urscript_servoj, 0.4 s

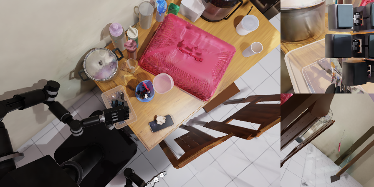R joints 96 -74 -122 -49 87 -127 -9, 342 -470 185, 93 -1 -35, 2 100 1, 114, tips -112 -40 144, -162 -174 130, -136 -195 131, -109 -214 123. L joints -113 -72 -22 99 -146 61 -20, 423 90 118, 14 66 -73, 99 -7 14, 0, tips -112 75 122, -89 84 100, -54 88 105, -34 107 98. Camera 507 -60 1286, 8 8 -99, 69 -72 0
servoj([1.6745, -1.2883, -2.1344, -0.8592, 1.5238, -2.2151, -0.1537]) # right
rq_move(0) # right
set_thumb([-0.112, -0.040, 0.144]) # right
set_index([-0.162, -0.174, 0.130]) # right
set_middle([-0.136, -0.195, 0.131]) # right
set_ring([-0.109, -0.214, 0.123]) # right
servoj([-1.9728, -1.2567, -0.3869, 1.7290, -2.5416, 1.0622, -0.3559]) # left
rq_move(255) # left
set_thumb([-0.112, 0.075, 0.122]) # left
set_index([-0.089, 0.084, 0.100]) # left
set_middle([-0.054, 0.088, 0.105]) # left
set_ring([-0.034, 0.107, 0.098]) # left

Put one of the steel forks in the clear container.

set_index([-0.162, -0.174, 0.131]) # right
servoj([-1.9758, -1.2556, -0.3838, 1.6632, -2.5326, 0.9460, -0.3921]) # left
set_thumb([-0.112, 0.075, 0.123]) # left
set_ring([-0.033, 0.107, 0.098]) # left
